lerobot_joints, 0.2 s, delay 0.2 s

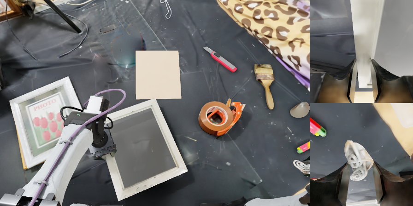R joints -67 108 79 -62 0 33, 139 -511 76, 0 2 -100, -98 18 1, 40. L joints -8 84 54 -61 -1 -29, 197 186 79, -1 1 -100, 36 -93 -2, 24. Camera 64 22 827, 40 -1 -91, -2 -100 0
{"right_j1.pos": -67.4, "right_j2.pos": 108.2, "right_j3.pos": 79.1, "right_j4.pos": -61.8, "right_j5.pos": -0.1, "right_j6.pos": 33.2, "right_grip.pos": 46, "left_j1.pos": -8.4, "left_j2.pos": 84.0, "left_j3.pos": 54.0, "left_j4.pos": -60.6, "left_j5.pos": -0.6, "left_j6.pos": -29.2, "left_grip.pos": 27}

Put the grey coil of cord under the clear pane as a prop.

{"right_j1.pos": -61.6, "right_j2.pos": 100.5, "right_j3.pos": 69.7, "right_j4.pos": -60.3, "right_j5.pos": -0.1, "right_j6.pos": 30.9, "right_grip.pos": 0, "left_j1.pos": 2.4, "left_j2.pos": 88.0, "left_j3.pos": 57.5, "left_j4.pos": -60.1, "left_j5.pos": -0.6, "left_j6.pos": -14.5, "left_grip.pos": 10}
